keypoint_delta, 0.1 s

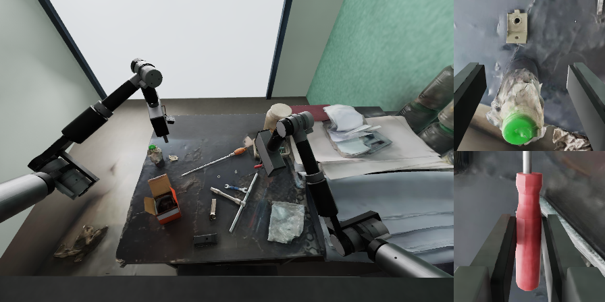R 146 644 433, -3 97 23, 28 23 -93, 11. L -258 562 523, -2 100 -1, 36 0 -93, 39. Base. Head 0 51. Camera 743, 0 79 62, 100 0 0

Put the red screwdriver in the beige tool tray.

R514502546508498503497495523 L499483499500500504503500495 B500500500 E500499
